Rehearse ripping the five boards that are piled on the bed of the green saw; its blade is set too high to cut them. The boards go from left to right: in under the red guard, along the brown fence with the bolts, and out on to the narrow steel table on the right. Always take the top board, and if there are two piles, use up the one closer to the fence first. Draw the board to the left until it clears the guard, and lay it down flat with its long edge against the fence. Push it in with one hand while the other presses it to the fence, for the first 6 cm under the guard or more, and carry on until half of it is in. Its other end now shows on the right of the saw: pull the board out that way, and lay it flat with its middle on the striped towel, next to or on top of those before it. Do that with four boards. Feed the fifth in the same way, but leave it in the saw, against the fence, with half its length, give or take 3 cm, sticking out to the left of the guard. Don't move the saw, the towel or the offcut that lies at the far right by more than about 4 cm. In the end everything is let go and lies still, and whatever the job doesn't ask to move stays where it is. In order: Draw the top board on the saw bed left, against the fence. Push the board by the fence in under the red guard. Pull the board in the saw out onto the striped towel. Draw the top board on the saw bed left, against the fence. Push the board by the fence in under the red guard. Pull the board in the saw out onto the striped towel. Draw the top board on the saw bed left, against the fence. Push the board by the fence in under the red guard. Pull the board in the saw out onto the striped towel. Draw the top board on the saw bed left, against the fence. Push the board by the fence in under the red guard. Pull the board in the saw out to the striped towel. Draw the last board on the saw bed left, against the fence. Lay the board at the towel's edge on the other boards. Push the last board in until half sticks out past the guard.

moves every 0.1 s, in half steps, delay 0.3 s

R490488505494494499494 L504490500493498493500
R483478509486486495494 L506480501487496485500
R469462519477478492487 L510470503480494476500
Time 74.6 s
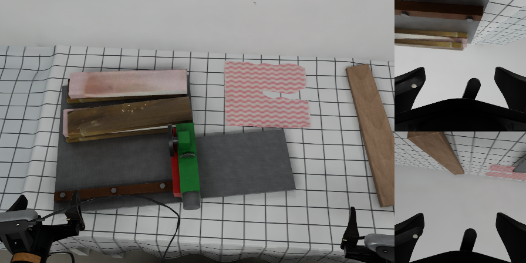C565 R579679295515533593402515511100 L423687305499536593401510495100

R462452527475472488490 L513462507475492470500
R457452536473468486486 L515460511471490464500
R451454540471466486490 L515460515469488462500
R449460544473464488487 L516462519469484462500
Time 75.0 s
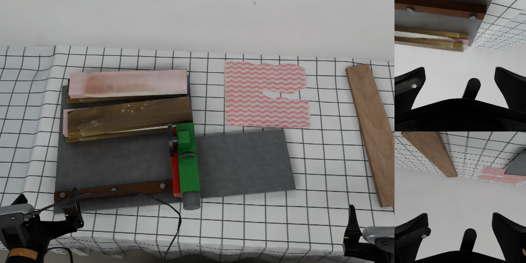C565 R575674297507542590402518499085 L424683305500545589402518491100

R448464548473464488491 L516464523467482465500
R446472551475464488487 L516466527467480467500
R442476553477462490491 L517468531467478469500
R440482553479462490488 L515472535468476473500
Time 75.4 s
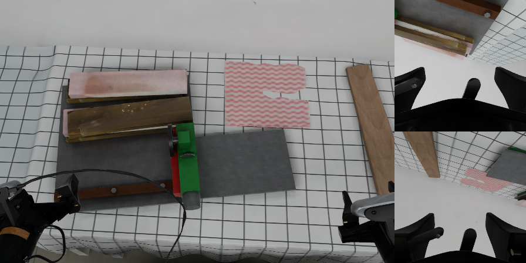C565 R568668303495555584405523480069 L426677307503557582407532481100

R436486553479462490491 L515476539468476473500
R434492552479462492488 L518480543468476475495
R434496552481462492492 L520482545468476475495
R434502550483464493490 L524488546468474475500
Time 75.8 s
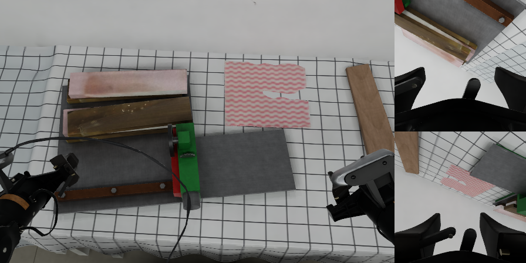C565 R557665313481567571414524455050 L429671313505572569419544461100

R434504548485464493493 L526490548466474475500
R433510544485466493490 L530496550466472477500
R431512542485466493492 L532500552466470477500
R431516540486466495490 L535506553468468479500
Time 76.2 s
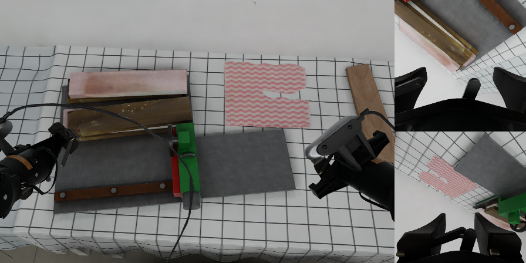C565 R547666321471576558426521436036 L431668321506582557432545443095

R431520538486466497493 L535512553468468481500
R431522534488466497491 L537516555468468481500
R430524530488468497494 L539520555468466483500
R430528528490468497491 L541526555468466483495
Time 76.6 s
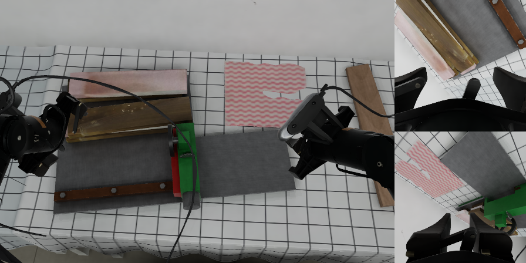C565 R536669328464581546440517422023 L436669331507591542448539424095

R428530526490468499494 L543530555469466485495
R428534522490466499494 L542536553471466484500
R425536520488466499500 L544538551471466484500
R429536516490468499491 L544542549473466484500
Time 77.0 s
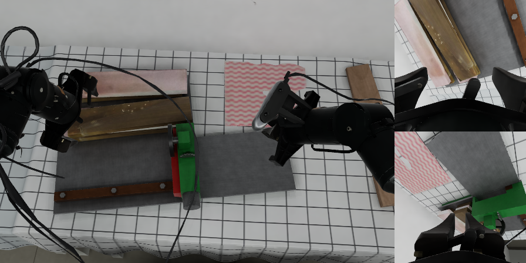C565 R526674333458585533455512412012 L441673341509596528467529410091

R433536512490470501494 L544542545475466486500
R454522506494480500500 L541542539477468486500
R476510500496488500500 L537538533479472488500
R488500497 L532532525483478489500
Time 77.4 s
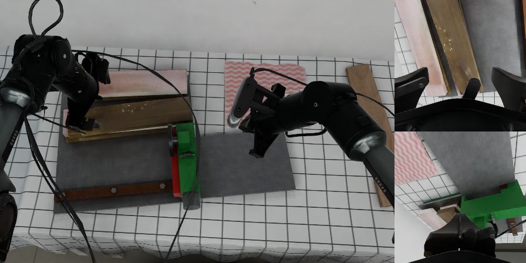C565 R515680336454587521470507405000 L447679351511598517488519402091

R492496497 L525520514487486493500
R494498497 L523516510489488493495
R494498499 L521516508491490493495
R496498498 L521516508491490493500
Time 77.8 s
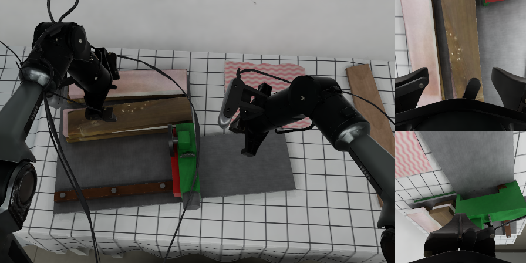C565 R512682337454587518474506404000 L451685357514598511502511401091

L519516506492490495500
L517512509494492495500
L517512507494492495500
L517512507494492495500
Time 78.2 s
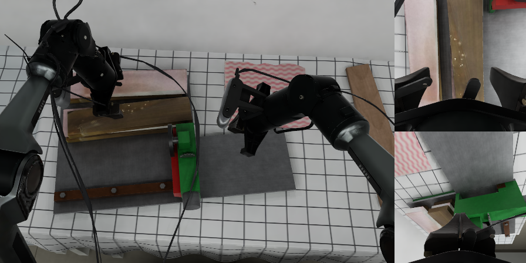C565 R512682336453587517475505403000 L453687359516598509508508401086

L516510505494494495500
L512508501494496497500
L510504497
L510502495
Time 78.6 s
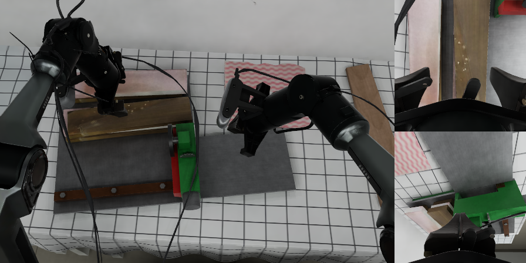C565 R512682336453587517475505403000 L454689361518598508513506401086

L507502493
L507502493
L508502495
L506500498
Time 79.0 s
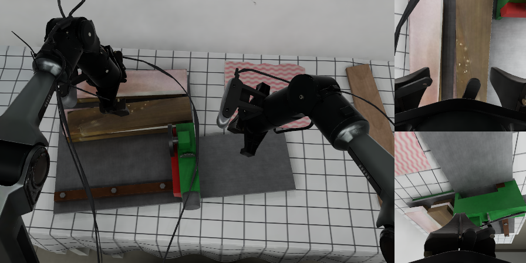C565 R512682336453587517475505403000 L455690361518598507514505401086

L504500498
hold
hold
hold
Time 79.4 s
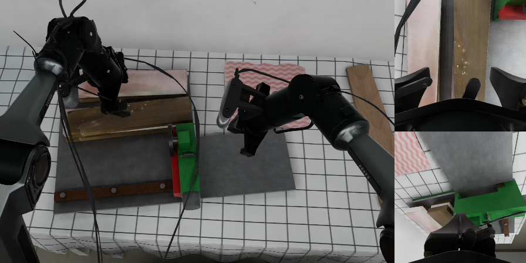C565 R512682336453587517475505403000 L456690361519598506514503401086

L503520486498500500500
L506538473494500500500
L504534476
L503524488
L502520496
L502520500
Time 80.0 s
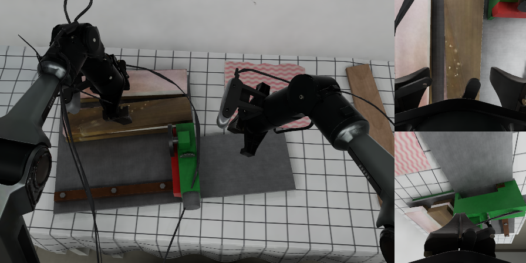C565 R512682336453587517475505403000 L456695356518598500513498401086

L500522502
L500520504
L500520504
L500518504
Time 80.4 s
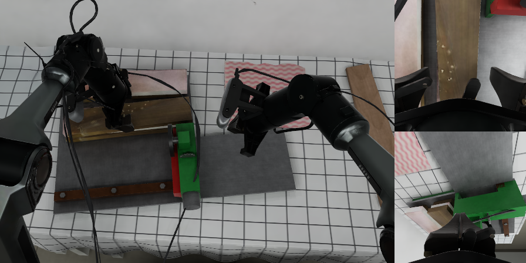C565 R512682336453587517475505403000 L456699355518598501514498401086

L500520502
L500522502
L500524502
L498518502
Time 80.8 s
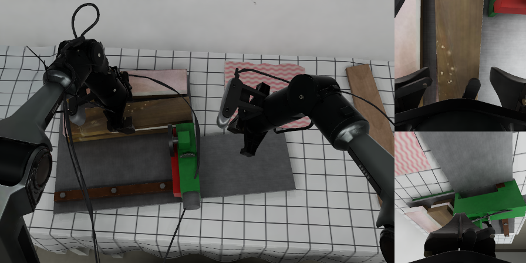C565 R512682336453587517475505403000 L457701355519598502515500401086

L498514502
L498510502
L498508502
L498508502
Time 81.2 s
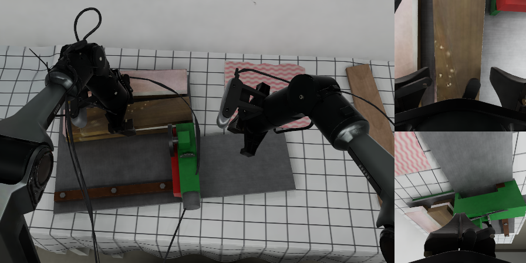C565 R512682336453587517475505403000 L457703355519598502515499401086

L498506502
L500506502
L500504500500500500463
L500502500500500500463
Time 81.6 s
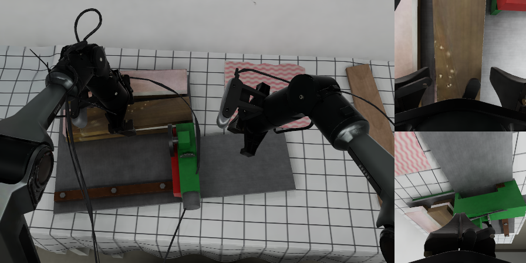C565 R512682336453587517476505403000 L457704355519598503514500401086

L500500500498500500478
L500500500498500500486
L500500500500500500486
L500500502500500500486
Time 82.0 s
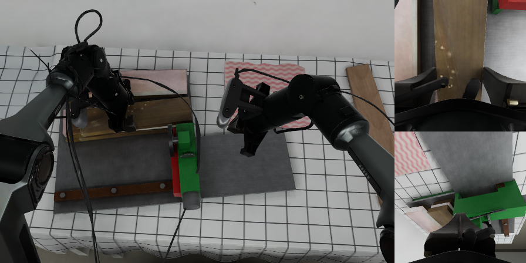C565 R512682336453587517476505403000 L457705356519598503514500401064

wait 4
L494482500
L488464501
L460466497
L435472495502502500490
L415478497504504500490
L411480493502506500490
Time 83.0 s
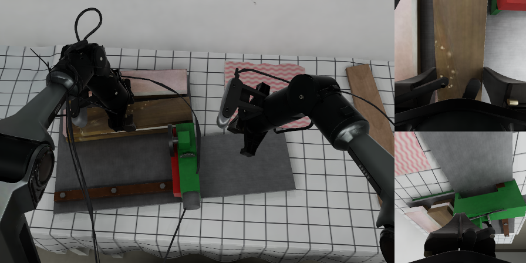C565 R512682336453587517476505403000 L456704356519598501514499401064

L422482476502506498490
L433482461502506498490
L463482439
L490482429
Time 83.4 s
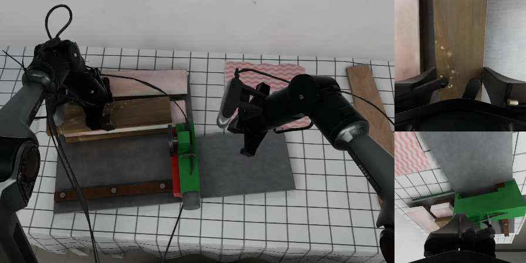C565 R512682336453587517476505403000 L441703355519598501511499401064

L506484423
L514484425506498500490
L518492426506500500490
L520500426506500500490
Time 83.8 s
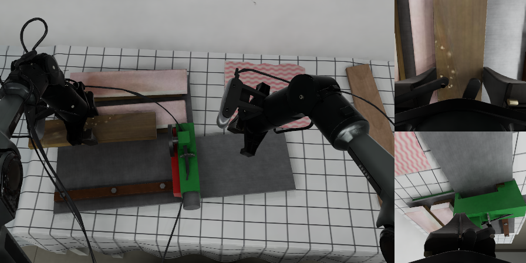C565 R512682336453587517476505403000 L437702343519598498510496401064

L516524447506498500490
L513546467506498500490
R474492496504496502500 L509544489508498499490
R447482494508490503500 L506534500508498499490
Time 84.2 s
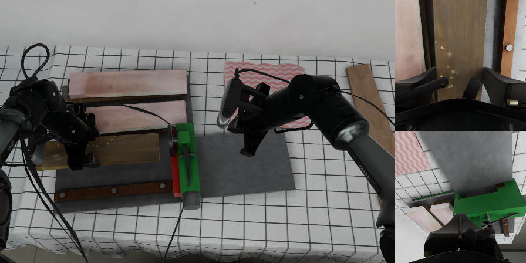C565 R512682336453587517476505403000 L439704330519598498509496400064

R427478494510488503500 L502524502
R424478498512488503500 L502518500
R424482500512490503500 L502512500
R424484502514490501500 L502510500
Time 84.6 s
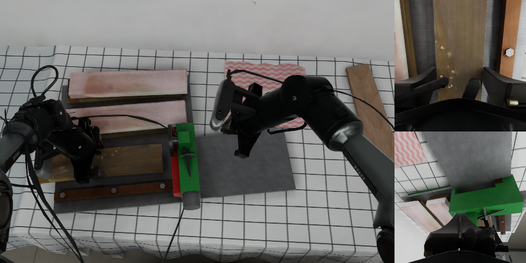C565 R505679335451586516481507402000 L440711329519598502510500401064

R424488502514492501500 L502504498500502500514
R424490502514492501500 L502502496500502500511
R422494504514494501500 L502502496500500500507
R422496506514494501500
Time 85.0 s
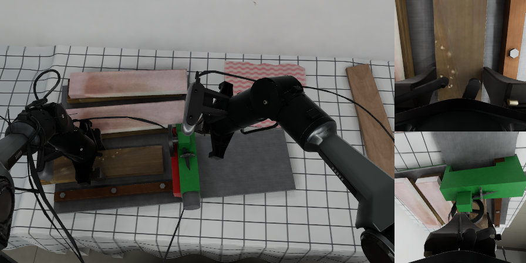C565 R491677333449584517489513401000 L440713329519598502510500401067

R422498506514494499500
R422500506514494499500 L502500496
R422506508514494499500 L500470498
R425512512514494499500 L496440498
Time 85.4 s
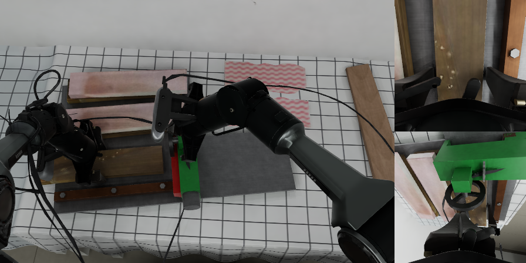C565 R478677333448583519495519402000 L440713329519598502510500401074

R451508512510496499500 L494444500
R451514512510496499500 L466460497
R445518515510496497500 L437480493
R437528517510494497500 L417486491500502504491
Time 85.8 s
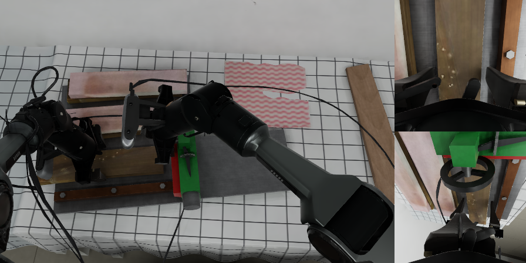C565 R466680333448583521500525403000 L441708329521598502510500401074

R435538515508494495500 L411490487500504506491
R441544515507494493500 L408494484501504508483
R443546515505494494500 L408498482499504510487
R447550514505494494500 L410500479499504510481
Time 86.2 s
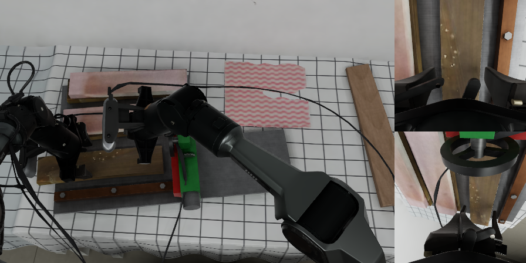C565 R456685336448583523505529404000 L431706329520598503512500401066

R451552516506496496500 L410500479497502510487
R469534511506498498500 L438500483497502508494
R477532508 L445500485497502508487
R479530510506500500500 L447502486497502506487
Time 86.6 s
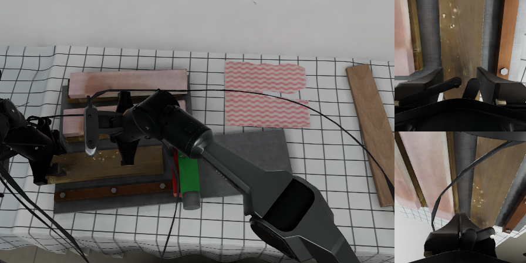C565 R447694338450584522510531405000 L416707327515599503511502401041

R477528512506502500500 L445502487497502506494
R481520512506502501500 L455500490499502506500
R485514509 L461498493499502506488
R487512509 L465498495498502504488
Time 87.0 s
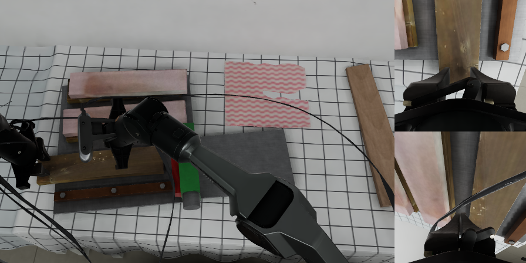C565 R443701339451584523511532406000 L409707325513599502511501401028

R485508511506502503500 L466498497498502504494
R485508511506502503500 L470498496
R487506509506502503500 L471498494
R487506509506502503500 L471498494498502504500
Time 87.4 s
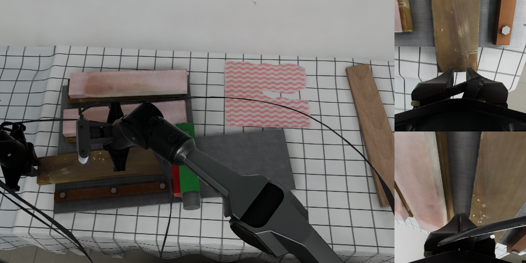C565 R442705339452585523512532406000 L404708324511599502511501401017

R487506509504502504500 L471498494
R489504509 L476498496
R493498509 L482498497
R495494506 L486496497
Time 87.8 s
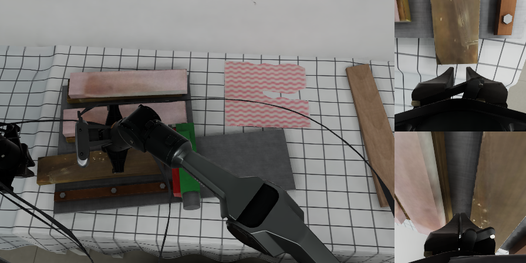C565 R440708340452584524512533406000 L401708324510599502510501401017

R497492506 L488496497
R498492504 L488496497
R500494502 L492498497
R500494502 L496498498
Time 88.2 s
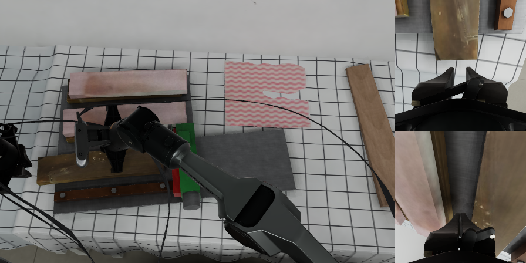C565 R439709340451583525511534407000 L400708324510600502510501401017

R500494502
R500494502
R498494500
R498496500
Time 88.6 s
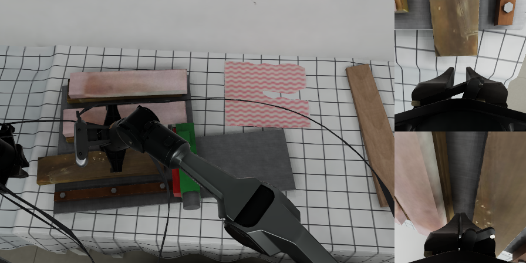C565 R439709341451584525511534407000 L399708324509600502509501400017

R498496500
R500496502
R500496502
R500496502
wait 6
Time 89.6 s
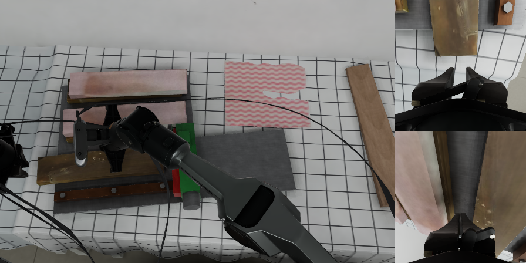C565 R439708341451583525510535407000 L399708324509600501509501400017

R494516499506500500500 L500510500
R486532497510500499500 L502520500500500502500
R486534497508500499500 L504526502
R490530495 L506530501
R496524494 L512524501
R499524492 L520516500
R501518468 L524510498
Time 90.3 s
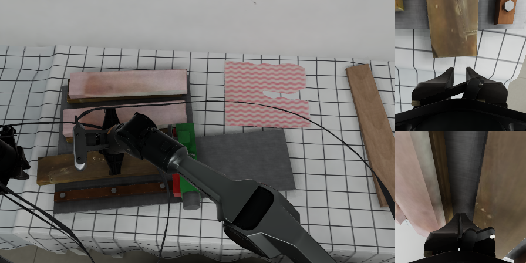C565 R437711341450582529511539409000 L398711323509600501510500400017

R503510444 L526506498
R503508436 L524504494
R499512438 L519502492
R500514456 L517498491
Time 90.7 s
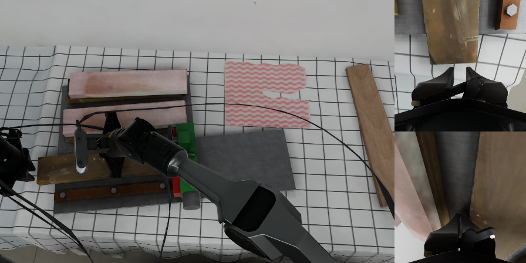C565 R438712338451581530510540409000 L401713323509600500509499400017

R504518472 L515498489
R524522480493502489500 L536498493
R545524484492506481500 L554500500
R561526487490508473500 L570500502
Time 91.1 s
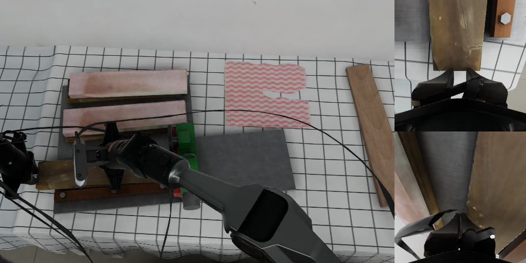C565 R439711333450580532509542409000 L403713321508600500509499400017

R569526490489510469500 L579502504
R574526492489510469500 L583502503
R576526492489510469500 L585502503
R578526494489510469500 L583502503
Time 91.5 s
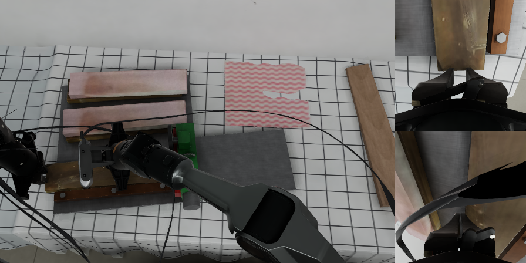C565 R444711333456584532509540409000 L409713322507600501509500400017

R578524496489512469500 L582502501
R557506511492508477500 L570504498
R539490531493506483500 L558504497
R524462518492502495500 L552502498
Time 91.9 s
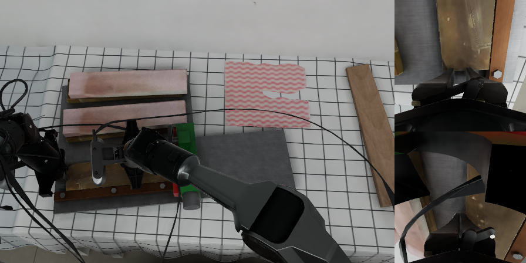C565 R456712334471590532510536407000 L422713323506600501508500400016

R514440497492502505500 L554502498
R508432481491502511500 L556502497
R506420475491500513500 L554502498
R508420471491500513500 L554502498
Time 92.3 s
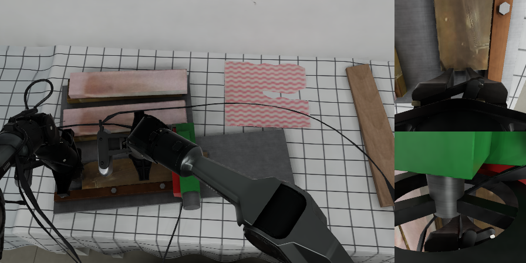C565 R461707337476593530509533406000 L430713323506600500508500400016

R510424471489500511500 L554502500
R510450477491500507500 L540502501
R514450479491500507500 L540502503
R520440478491502511500 L545502504
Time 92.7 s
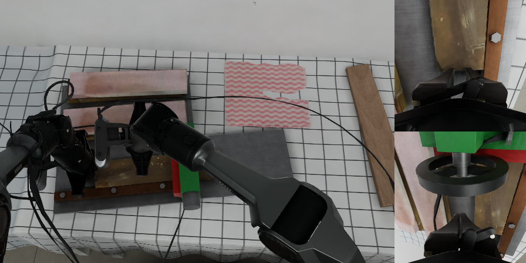C565 R460691333468591527506531405000 L438713322506600500509499400016

R524428476489502513500 L552502504
R542436476487502511514 L560502503
R558450477487502509507 L564502503
R575474482486502505500 L537476505502498500506
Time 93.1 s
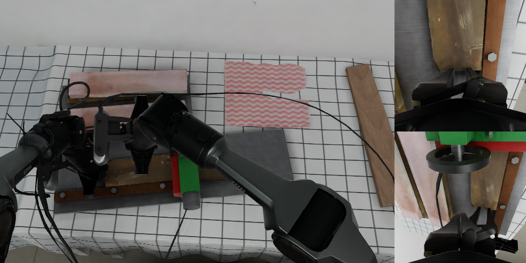C565 R462681329462589524503528404000 L444713322507600500509499400016

R581490487486502505500 L509448507502498500506
R582500491486502503507 L496438526502498496524
R582504495488504505507 L495434543501500494521
R582506495490504503507 L499448562501500492528
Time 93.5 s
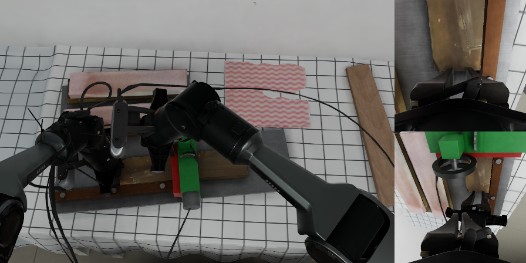C565 R471673327458589520501523403005 L450711323507600501509500400020

R580506497490504505500 L506464570501502490519
R580508497490502503506 L512482573499502490517
R580510497490502503505 L516492573499502490509
R578522498488500503507 L516494575499500490513
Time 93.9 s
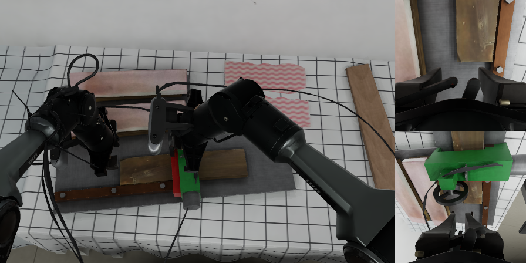C565 R487673325457589515498516401014 L449701334509600503510502400060

R576532496486498501505 L516496577499500488509
R560552497486494497521 L516496575499500488512
R546568496484492495519 L516498575499500488509
R524580496485488493525 L514498547497500492505
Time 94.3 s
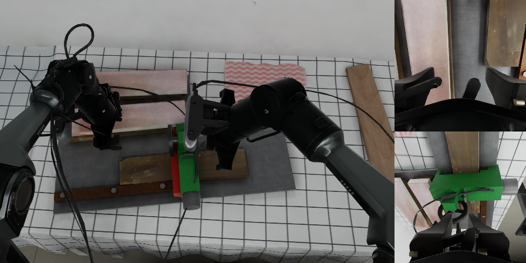C565 R501675326455589512496511401023 L451700347514599503509501400077

R506590500485486491517 L510498519
R494590502485488491521 L508498501
R490582505487490493514 L506498498
R488568503490492495507 L506496500
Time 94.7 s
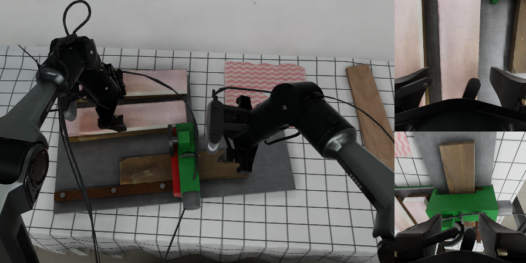C565 R507685326458591505501506400057 L452700357517598502509500400086

R492546501494494497500 L506496500
R492538501494496497514 L506498500
R490536499494496497514
R490538499494494497507
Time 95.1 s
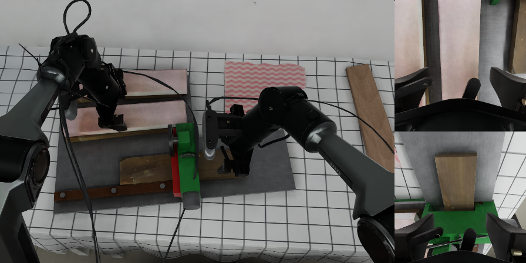C565 R506695327461592500506502400072 L453700357518598501509500400086

R490534499494494499500
R492530501496494498500
R490526501496496498500
R490526501496496498500
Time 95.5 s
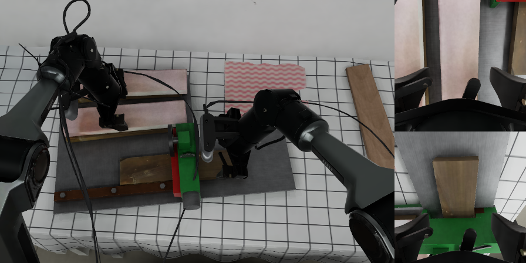C565 R506699327463593498507500400086 L453700357519598501510500400086

R490524501496496498500
R490518501
R492512501
R492510501
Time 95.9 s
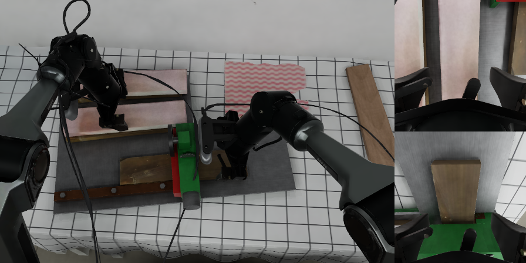C565 R505703327464593496508499400086 L453700357519598501509500400086

R494510500
R494508500
R494508500
R496508500
R498504498
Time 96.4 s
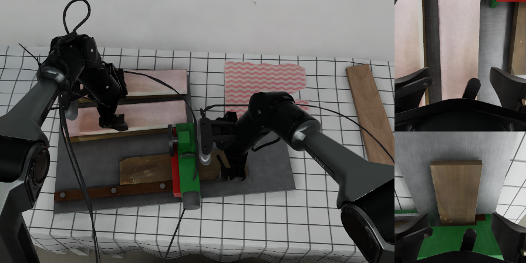C565 R505703327464593496509499400086 L453700357519598501509500400086

hold
hold
hold
R498516502500498500500 L500514500
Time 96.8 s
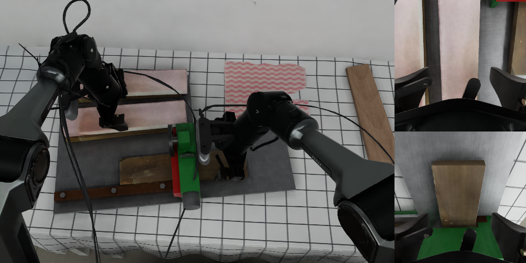C565 R505704328464593495510499400086 L453700357519598501509500400086

R498528504 L500526500
R499534506500496500500 L500532500
R500530506 L500532502
R502526504 L500528502
R504522504 L500524502
